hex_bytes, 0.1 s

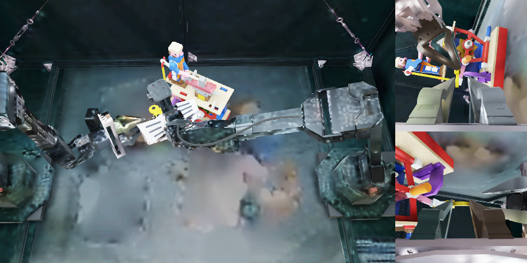R -93 829 463, -41 68 61, -84 -3 -54, 26. L -144 844 454, 85 4 53, 9 97 -22, 19. Camera 961, 1 89 45, 100 -1 0

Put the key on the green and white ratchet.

800800800800800800FFF800800800800800800A33
